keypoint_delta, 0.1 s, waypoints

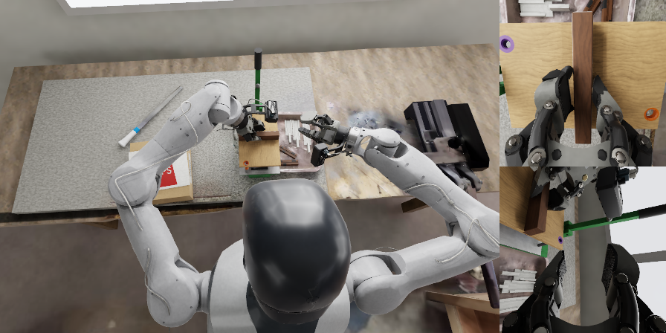R 162 770 424, -89 17 43, 2 -91 41, 45. L 23 865 429, 49 87 1, 4 -1 -100, 22. Camera 1015, -1 94 34, 100 1 0

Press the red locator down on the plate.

R501562493503508497486511475 L501487501501501516502500487
